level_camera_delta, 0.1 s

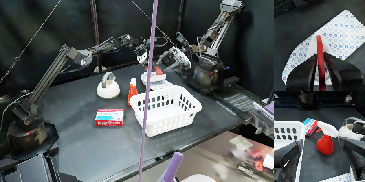R 120 497 955, -90 22 -39, -41 -10 90, 61. L 91 576 1085, 68 73 1, 2 -1 -100, 10. Camera 699, 0 55 83, 100 0 0

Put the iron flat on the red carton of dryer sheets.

R500500500500500500500 L499492500501500499490
